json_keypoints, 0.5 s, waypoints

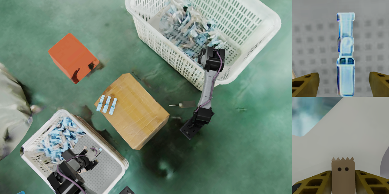R 227 -664 21, 6 -11 -99, -87 -49 0, 25. L 305 269 123, 2 -31 -95, -100 -2 -2, 60. Camera 82 20 1506, 18 -18 -97, -71 -70 0
{"right": {"points": [220.3, -650.8, 139.5, 247.1, -653.4, 20.5, 207.8, -675.6, 20.6]}, "left": {"points": [302.9, 306.8, 236.9, 265.5, 268.5, 122.3, 345.4, 269.7, 123.7]}}

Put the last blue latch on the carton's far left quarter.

{"right": {"points": [229.2, -652.8, 135.4, 246.8, -664.3, 16.8, 229.5, -674.2, 16.9]}, "left": {"points": [296.4, 302.8, 232.4, 255.4, 262.0, 119.8, 335.7, 263.7, 118.6]}}
